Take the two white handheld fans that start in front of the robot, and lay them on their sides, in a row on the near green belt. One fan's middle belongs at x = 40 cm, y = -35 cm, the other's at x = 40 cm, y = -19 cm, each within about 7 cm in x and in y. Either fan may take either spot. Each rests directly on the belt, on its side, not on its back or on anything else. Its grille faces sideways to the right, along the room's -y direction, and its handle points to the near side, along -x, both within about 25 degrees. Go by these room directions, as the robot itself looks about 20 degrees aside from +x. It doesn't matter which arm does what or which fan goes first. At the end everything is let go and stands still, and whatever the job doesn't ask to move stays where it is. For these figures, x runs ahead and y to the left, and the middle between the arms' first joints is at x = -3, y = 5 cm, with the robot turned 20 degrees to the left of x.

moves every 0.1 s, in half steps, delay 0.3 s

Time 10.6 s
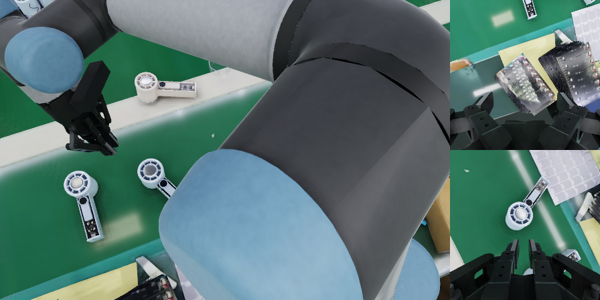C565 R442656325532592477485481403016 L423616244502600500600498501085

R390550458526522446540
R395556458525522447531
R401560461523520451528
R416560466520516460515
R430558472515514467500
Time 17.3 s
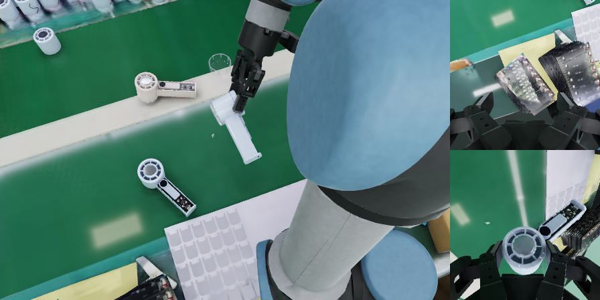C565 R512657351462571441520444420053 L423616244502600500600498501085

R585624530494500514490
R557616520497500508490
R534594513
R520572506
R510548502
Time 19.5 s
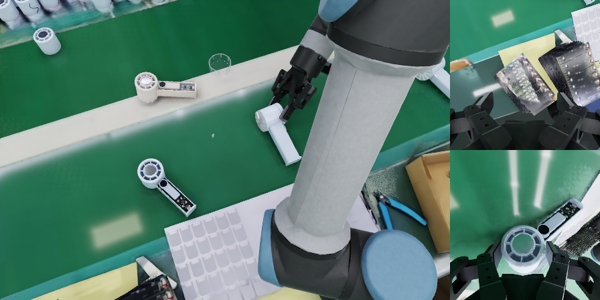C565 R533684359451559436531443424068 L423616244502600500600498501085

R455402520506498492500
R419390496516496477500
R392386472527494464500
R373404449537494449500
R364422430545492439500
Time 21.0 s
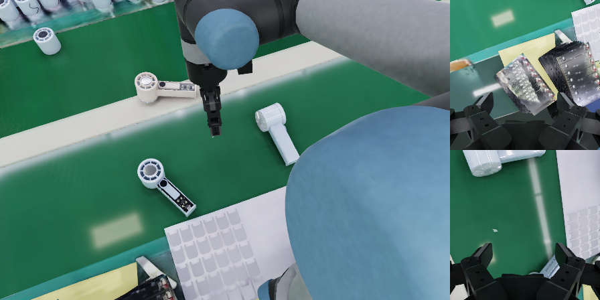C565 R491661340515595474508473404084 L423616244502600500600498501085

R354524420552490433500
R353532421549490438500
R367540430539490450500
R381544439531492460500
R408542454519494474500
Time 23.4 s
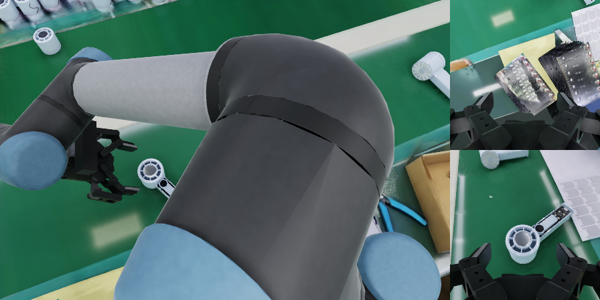C565 R454670320564576514511509401084 L423616244502600500600498501085

R529546511
R524532508
R515520505
R511512503
R507506502
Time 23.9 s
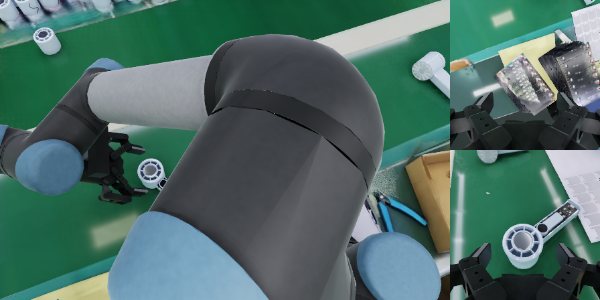C565 R458677321564576514511509401084 L423616244502600500600498501085

R506504503500502500460
R506502503500502500460
R504502502500502500460
R504502502500500500460
R503502500500500500460
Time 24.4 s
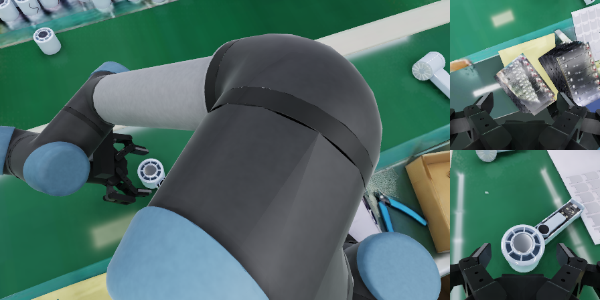C565 R459679321564576514511509401083 L423616244502600500600498501085

R500500500500500500460
R500500500500500500460
R500500500500500500460
R500500500500500500460
hold
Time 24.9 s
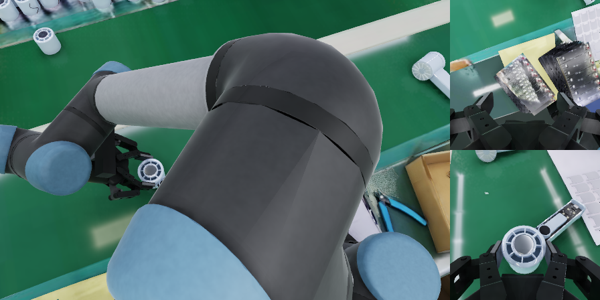C565 R459679322564576514511509401053 L423616244502600500600498501085

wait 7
R503484500
R504466502
R532430514496500504490
R557396526493502510490
R597382546484502523490
R629378560476504536490
R654394572467506547490
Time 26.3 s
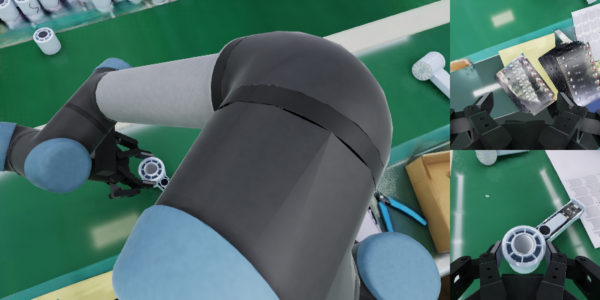C565 R461674323563576513511508401053 L423616244502600500600498501085

R670412580463506557490
R677432581458506564490
R678446583455508569490
R677460581453508573490
R675470580452508575490
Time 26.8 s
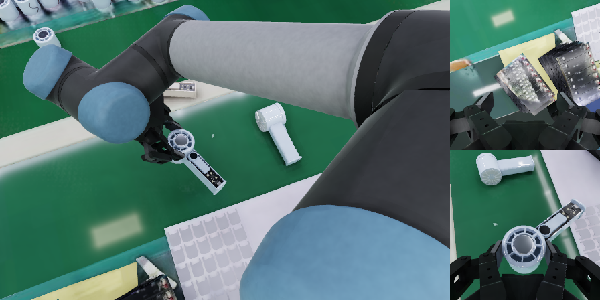C565 R482659333546589497507493400053 L423616244502600500600498501085

R674480581452508578490
R674488581452508578490
R674496581452510578490
R675502583452510578490
R678512586452510575490
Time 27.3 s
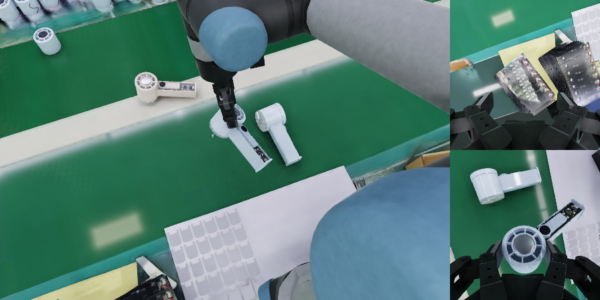C565 R509655345510595471509470405053 L423616244502600500600498501085

R681520589453510573490
R684536589455510569490
R688548590457510568490
R681568589462508559490
R674584584467508553490
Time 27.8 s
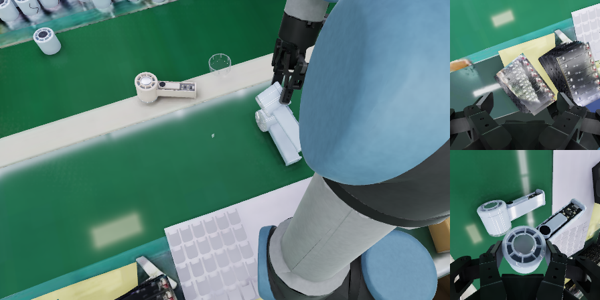C565 R536657358474581448520451415053 L423616244502600500600498501085

R649598572477506537490
R625608561486504524490
R590608544492502512490
R564602531497500506490
R540582520
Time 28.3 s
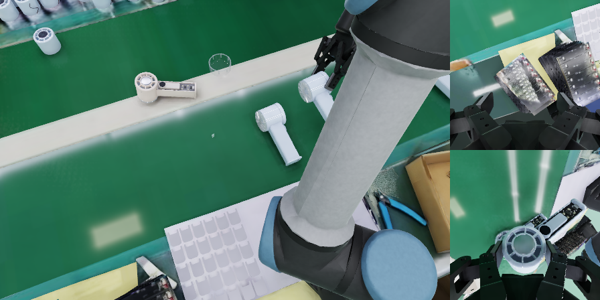C565 R561669370452561437531444423053 L423616244502600500600498501085

R522564512
R512540508
R505524506
R504512504
R501504504
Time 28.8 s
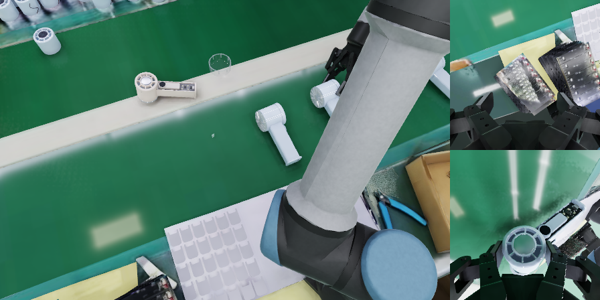C565 R569682374450558436532443424053 L423616244502600500600498501085

hold
hold
hold
hold
hold
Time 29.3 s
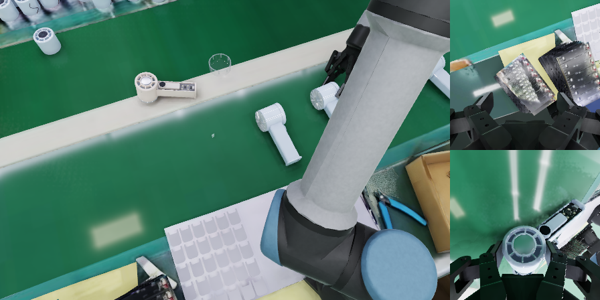C565 R569684374450559436532443424053 L423616244502600500600498501085

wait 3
R499500499500500500516
R500500497500500500516
R500498497500500500516
R500498497500500500516
R501486507500500500512
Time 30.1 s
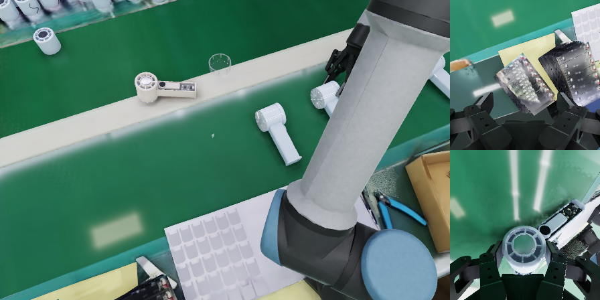C565 R569683374451559436532444424053 L423616244502600500600498501085

R501474516
R508438541500500500506
R516408564500500500506
R525386580500500500517
R535374588501500499516
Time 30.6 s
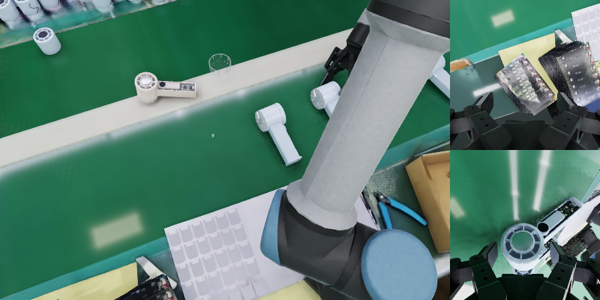C565 R569682375451558435532443424068 L423616244502600500600498501085

R534390575500500500511
R532412561500502500510
R521442540
R515466525
R509482513
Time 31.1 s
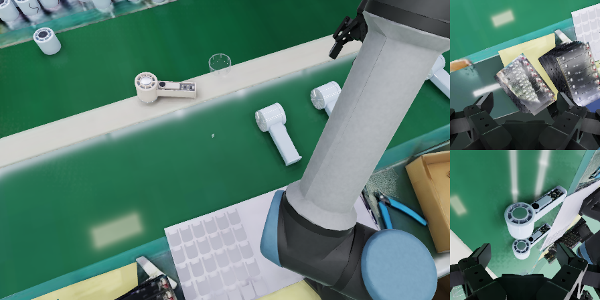C565 R574665387451558435532443424085 L423616244502600500600498501085

R507492507
R504496504
R503500500
hold
R500504497
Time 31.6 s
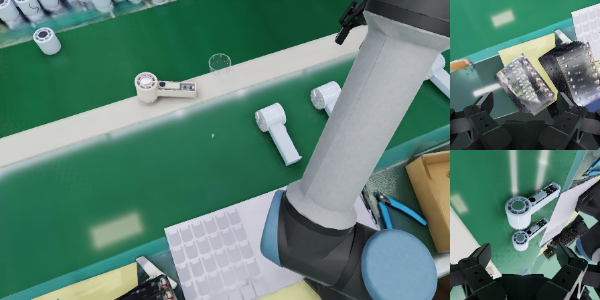C565 R575661390450558436532443424085 L423616244502600500600498501085

R497504497
R497504497
R497502497
hold
hold
hold
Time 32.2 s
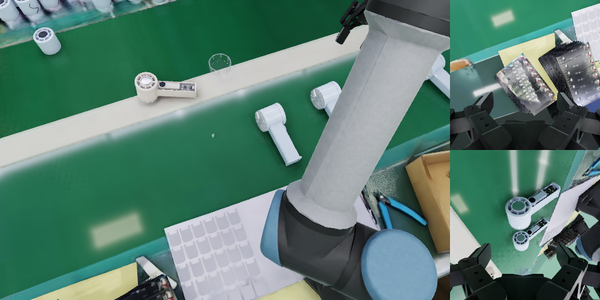C565 R576661390450558436532443424085 L423616244502600500600498501085

hold
hold
hold
hold
hold
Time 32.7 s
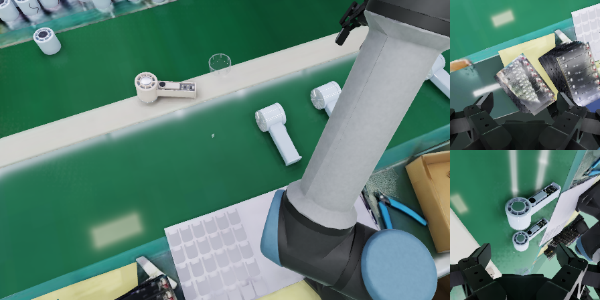C565 R575661389450558436532443424085 L423616244502600500600498501085

hold
hold
hold
hold
hold
